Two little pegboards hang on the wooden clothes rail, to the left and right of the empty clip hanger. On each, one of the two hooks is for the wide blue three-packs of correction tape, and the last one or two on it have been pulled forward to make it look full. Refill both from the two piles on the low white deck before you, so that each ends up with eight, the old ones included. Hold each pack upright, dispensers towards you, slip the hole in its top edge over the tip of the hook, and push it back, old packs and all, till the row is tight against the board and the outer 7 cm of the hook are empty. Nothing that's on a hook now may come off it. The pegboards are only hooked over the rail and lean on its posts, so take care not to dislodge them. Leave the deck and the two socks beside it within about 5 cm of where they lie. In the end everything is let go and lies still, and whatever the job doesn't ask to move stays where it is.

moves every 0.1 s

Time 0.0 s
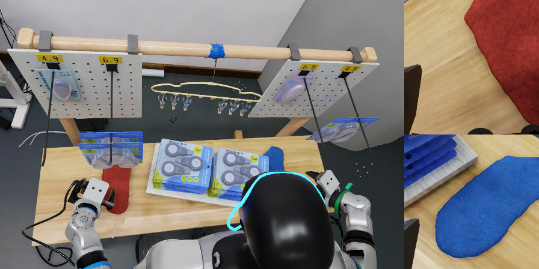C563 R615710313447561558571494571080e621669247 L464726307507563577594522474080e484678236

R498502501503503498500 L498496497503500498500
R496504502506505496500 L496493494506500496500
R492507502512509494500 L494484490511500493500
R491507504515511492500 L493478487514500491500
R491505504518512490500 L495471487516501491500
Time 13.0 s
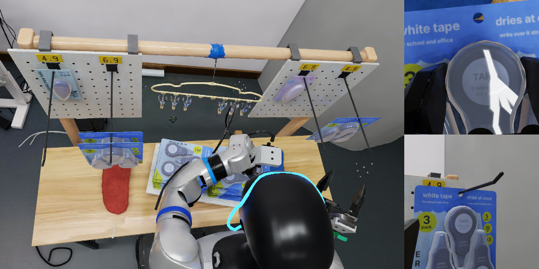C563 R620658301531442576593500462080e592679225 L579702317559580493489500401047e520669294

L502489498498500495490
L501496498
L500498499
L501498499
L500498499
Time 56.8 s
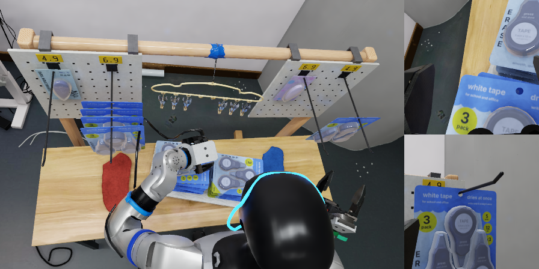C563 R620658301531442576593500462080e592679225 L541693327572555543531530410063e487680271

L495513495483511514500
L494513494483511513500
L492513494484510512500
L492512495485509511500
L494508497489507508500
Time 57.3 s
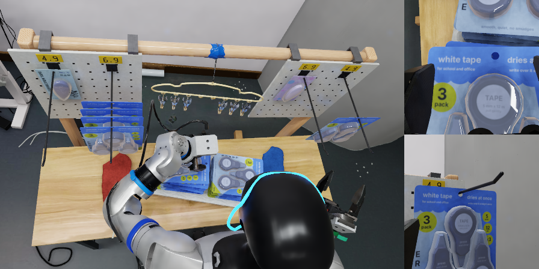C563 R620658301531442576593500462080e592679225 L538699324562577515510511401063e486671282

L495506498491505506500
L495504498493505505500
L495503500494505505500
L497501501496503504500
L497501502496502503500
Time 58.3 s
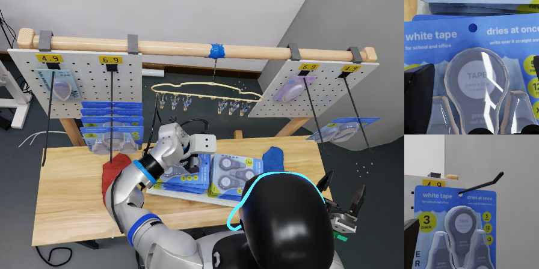C563 R620658301531442576593500462080e592679225 L534704322554584497501496400063e487667286

L503494504
L503494504
L502495504
L501497503
L500498502
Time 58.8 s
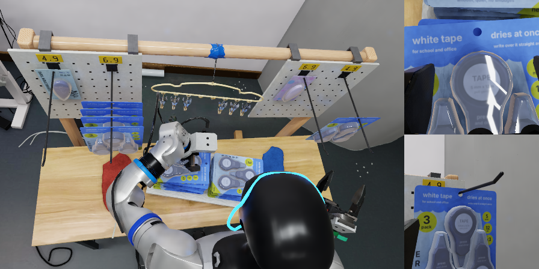C563 R620658301531442576593500462080e592679225 L535703323554584498501497400063e488667287

hold
hold
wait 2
L499507500
L498514501
L498519501
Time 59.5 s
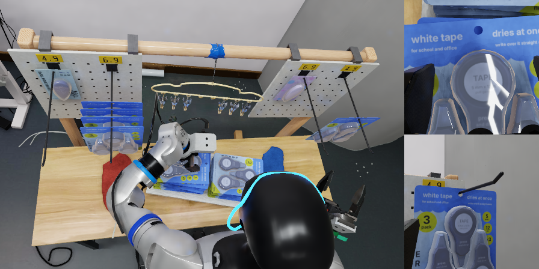C563 R620658301531442576593500462080e592679225 L535705323555584498501497400063e488668286

L498520501
L499516499
L499512499
L499507499500500500495
L500505498500500500495
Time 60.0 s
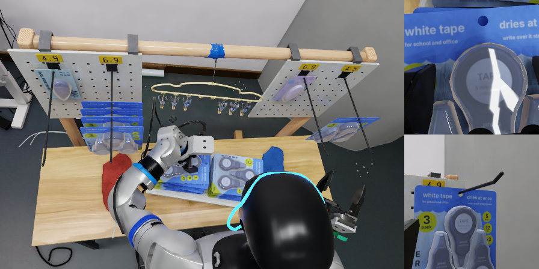C563 R620658301531442576593500462080e592679225 L534709324555584499501498400062e489670285

L500504498
L500503498e498497501
L500502498e498497501
L500502497
L501500498499501499469
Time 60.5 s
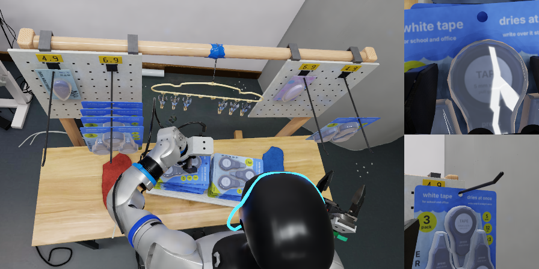C563 R620658301531442576593500462080e592679225 L534710323554584499501498400053e488669285

L500500499499501500469
L500501499499500500482
L499501500500500500482
L499501500500500500482
hold
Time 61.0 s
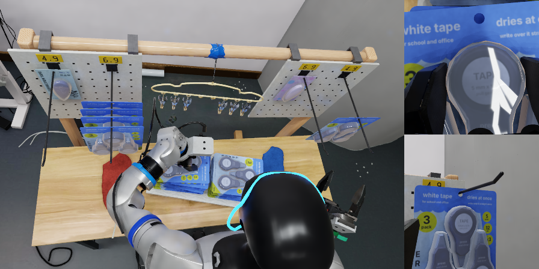C563 R620658301531442576593500462080e592679225 L534710323555584499500498400047e488669285

hold
L500498500499500499490
L500494500
L500485500500499494490
L501477501500499489490
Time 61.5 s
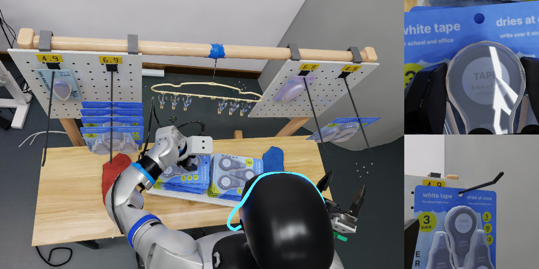C563 R620658301531442576593500462080e592679225 L534709323556583498501497400047e487669285

L502480501501500490490
L503488501501501494490
L502495501
L501497501
L501497501
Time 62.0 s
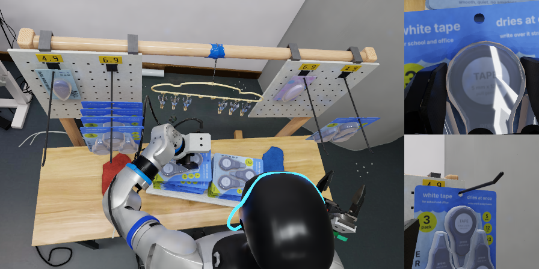C563 R620658301531442576593500462080e592679225 L534705323562578498501497400047e486668284

L500497501
L500498501
hold
hold
hold
L508492499503498497490
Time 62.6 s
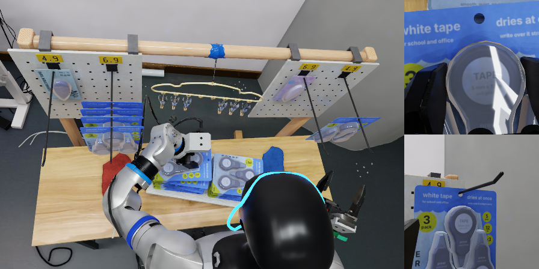C563 R620658301531442576593500462080e592679225 L535704323563577499501498400047e486669284

L515484498506496495490
L521474497511493490490
L523468497513492487490
L520466495515491484490
L515467495515491484490
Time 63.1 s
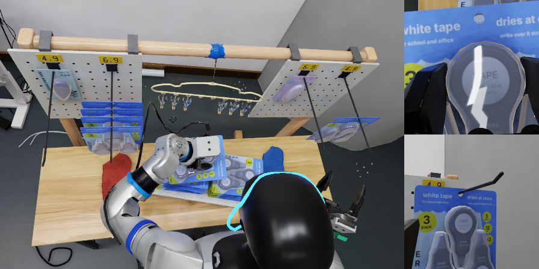C563 R620658301531442576593500462080e592679225 L542694322574565518512513402047e485672279

L508472494515491483490
L504473494515491483490
L499475494515490483490
L497475494516490483490
L493478493516490483490
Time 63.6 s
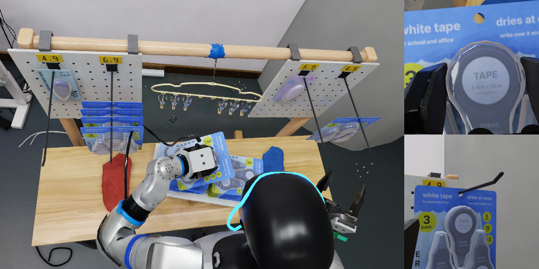C563 R620658301531442576593500462080e592679225 L542685318582541541532526409047e484680264

L490480492516489483490
L486481492516488484490
L483482491516487485490
L480484489515487486490
L477486487515486487490
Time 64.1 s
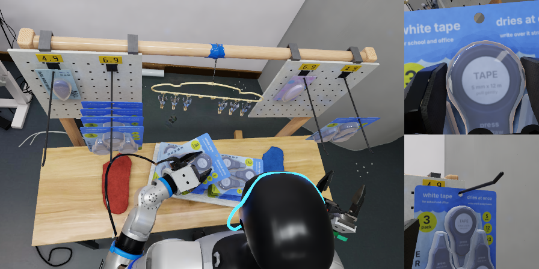C563 R620658301531442576593500462080e592679225 L535679314577512562556532424047e488683242

L475489484514485487490
L473490483513484487490
L471491480512485487490
L470491479511485487490
L468491477510484487490
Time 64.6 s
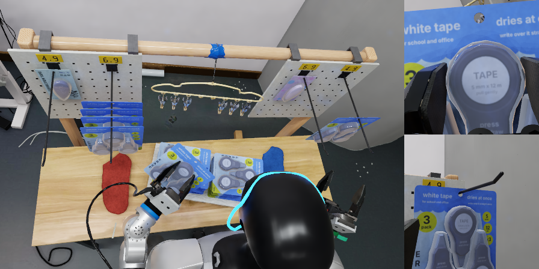C563 R620658301531442576593500462080e592679225 L523676307561489578576533445047e497681226

L467490477509484485490
L466489477509484485490
L465489478509484485490
L476492484506489490490
L475491485506489490490
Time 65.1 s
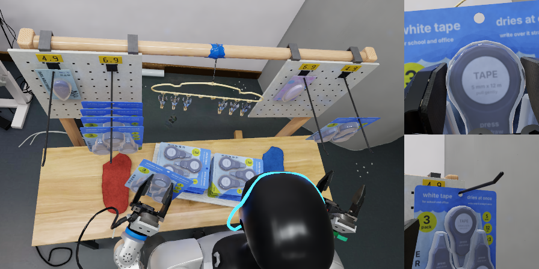C563 R620658301531442576593500462080e592679225 L507671298537467587592524470047e505677218

L471490484506488489490
L474492485504489490490e502491491
L473490486505489490490e499492493
L469487487506489489490
L471489488505490490490
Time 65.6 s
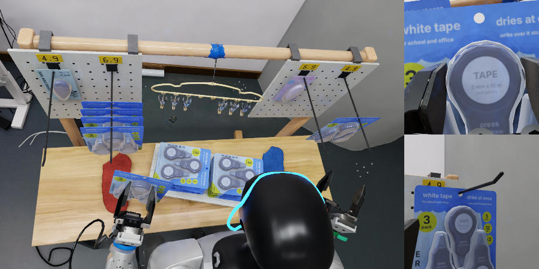C563 R620658301531442576593500462080e592679225 L495666293517454587598514488047e505675216

L471487489505489490490
L471485490506488490490
L474484494506489490490
L479485497505491492490
L486489501503493494490
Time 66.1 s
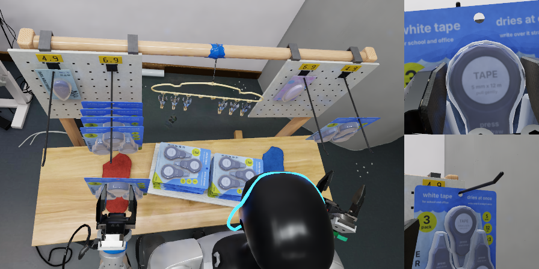C563 R620658301531442576593500462080e592679225 L484659291499444583600503504047e504674216

L490493504501495495490
L495498506499498497490
L499501508
L501503505
L502503503
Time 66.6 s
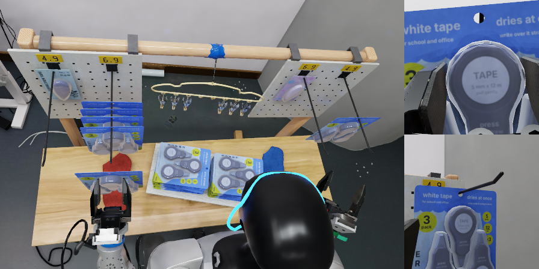C563 R620658301531442576593500462080e592679225 L480657293493442581600499507047e503676217

L503503503
L503503503
L504504501
L504504500
L504503500
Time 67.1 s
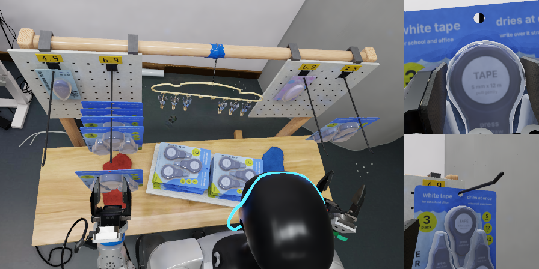C563 R620658301531442576593500462080e592679225 L480657294494443582600499507047e503676218

L503503499
L503503499
L503503500
L503502500
hold
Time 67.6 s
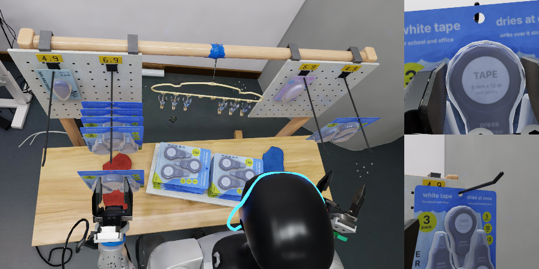C563 R620658301531442576593500462080e592679225 L481658294494444583600500507047e503676217

hold
hold
hold
L499497500
L499493501
L499491502
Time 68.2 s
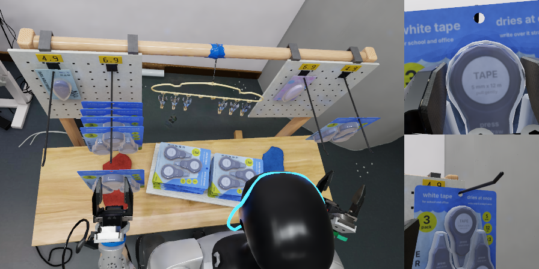C563 R620658301531442576593500462080e592679225 L481657294494444583600499507047e503675217

L499489502
L499492502
L499495502
L498498503
L498499504
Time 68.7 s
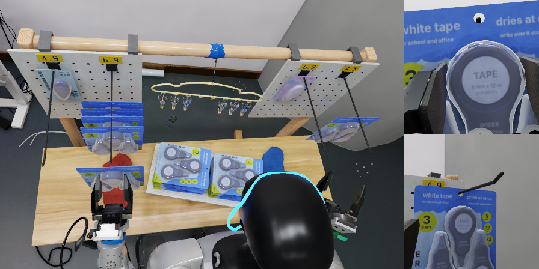C563 R620658301531442576593500462080e592679225 L481655295494444583600499507047e502675217

L499499504
L499499505
L499500505
L499500506
L499501506
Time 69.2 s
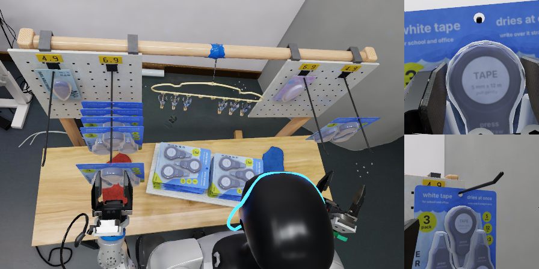C563 R620658301531442576593500462080e592679225 L481654296494444583600499507047e501676218

L499502507
L499503506
L499503506
L499502504
L499501503
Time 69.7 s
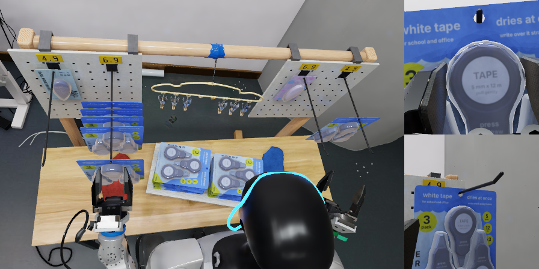C563 R620658301531442576593500462080e592679225 L481655298494444583600499507047e500677220

L499501501
hold
L499502505
L499503509
L499503517501500501490
L499503523
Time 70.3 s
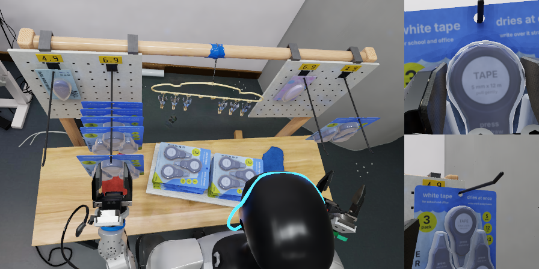C563 R620658301531442576593500462080e592679225 L480655302494443582600499507047e499680223

L498503529501500500490
L497503533
L497503535501499500490
L497503536
L498504527
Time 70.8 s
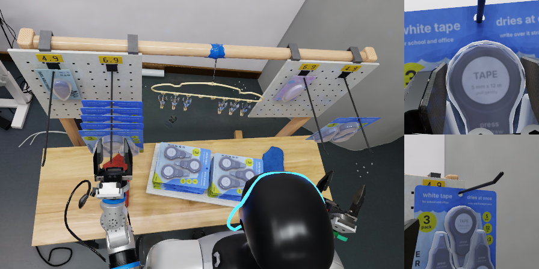C563 R620658301531442576593500462080e592679225 L479655316493440580600499508047e496686236

L499504519
L499503509499500501518
L500500505500501501518
L501500503500501500514
L501499502
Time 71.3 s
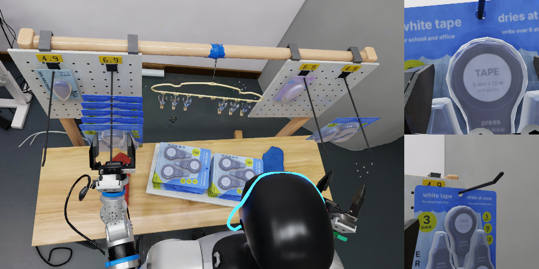C563 R620658301531442576593500462080e592679225 L478657319493442581600500508063e495686239

L501499502
L501499502
hold
L501501495
L501503488
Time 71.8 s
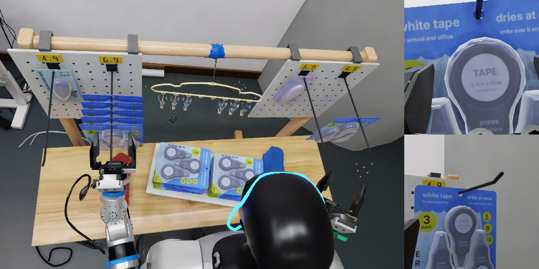C563 R620658301531442576593500462080e592679225 L478657318494442581600500507064e495686238

L516505487499503503500
L530505490499505505500
L534505495498506506500
L539506497497507507500
L541507498497508507500
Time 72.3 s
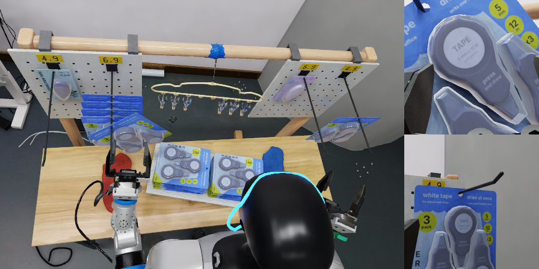C563 R620658301531442576593500462080e592679225 L490660316503445584600506500064e498686234

L545509498496509507500
L534507499497507506500
L533507499496507506500
L536509500495508507500
L542511500493509508500
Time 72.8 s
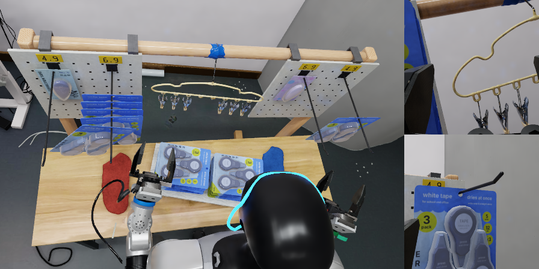C563 R620658301531442576593500462080e592679225 L506664316519453586598516487064e501686232

L531508500495506505500
L532510501494507506500
L535512502493509508500
L536513502493509509500
L537516502492511511500
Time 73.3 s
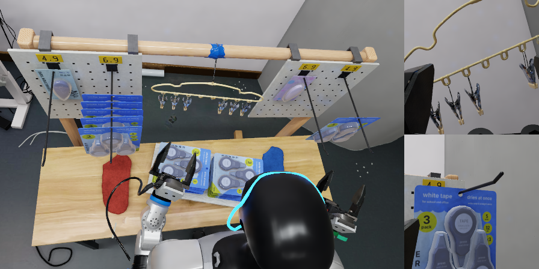C563 R620658301531442576593500462080e592679225 L520669318535465587593525473064e502686233

L538519503490512512500
L528514502493509509500
L525516503492510509500
L525519504491511511500
L525523506488514514500
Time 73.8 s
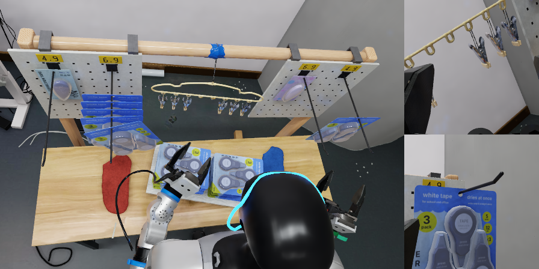C563 R620658301531442576593500462080e592679225 L532677320553484583582535454064e499687237

L523523506487514514500
L519522505487514514500
L516522505487514513500
L513522504487514514500
L511521504487514513500
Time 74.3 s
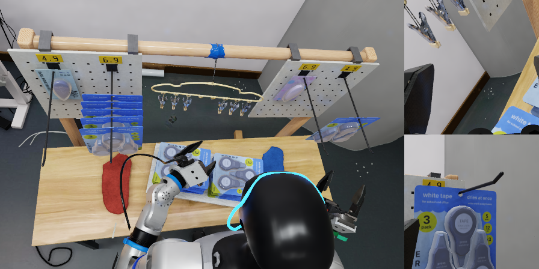C563 R620658301531442576593500462080e592679225 L538685323569510572562542434064e493688247

L510520503485513513500
L509519502485513513500
L507518500485513513500
L505518500485512514500
L503517499485512514500
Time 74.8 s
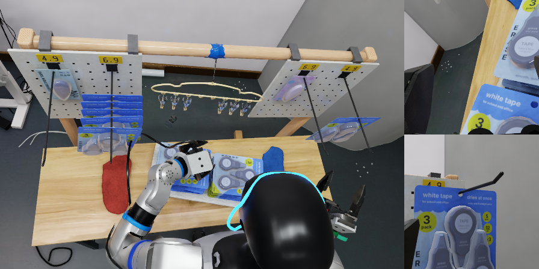C563 R620658301531442576593500462080e592679225 L541693325576539551538537415064e489685261

L501516498485511514500
L499516497485511515500
L498516497485511515500
L496515497485511515500
L495515496485511515500
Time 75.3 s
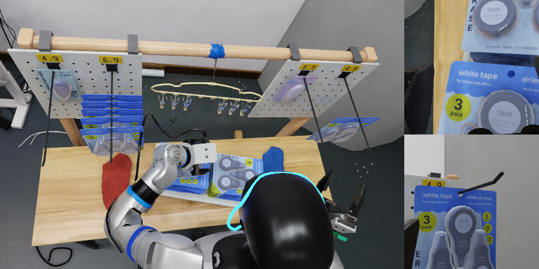C563 R620658301531442576593500462080e592679225 L541700323570567524512522403064e487677275

L493515496485510514500
L493513496487509512500
L493510498490507509500
L494507500493506507500
L495505501495505506500
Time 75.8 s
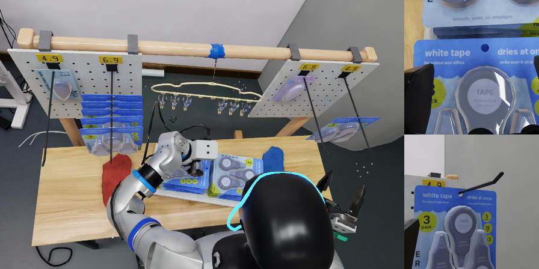C563 R620658301531442576593500462080e592679225 L538706321561579502497504400064e488672282

L495504502495505506500
L497501503497503504500
L497500504498503504500
L498500503498503503500e500489509
L500499505e500489508
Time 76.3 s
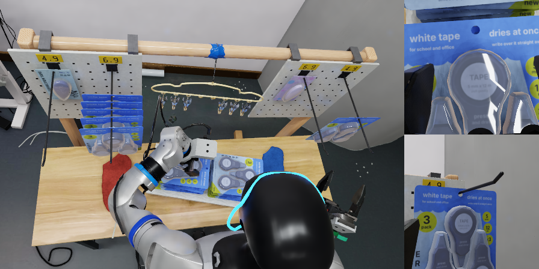C563 R620658301531442576593500462080e592679225 L536708321554584494492498400064e489670285

L501498502
L503497503
L503494505
L503494505
L502494505
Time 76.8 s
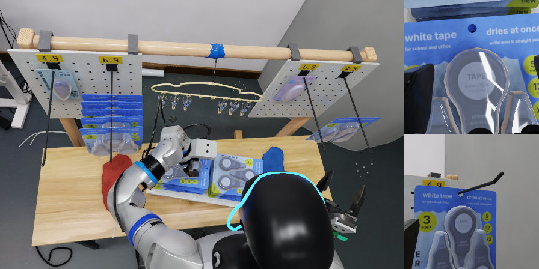C563 R620658301531442576593500462080e592679225 L536708320553584492491496401064e488668286

L502495504
L502496504
L501497503
hold
hold
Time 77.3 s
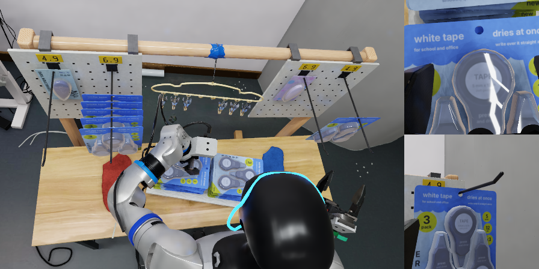C563 R620658301531442576593500462080e592679225 L536707321554584493491497400064e489668286

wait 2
L500507500
L500513500
L499518500
L497520499
L497517499
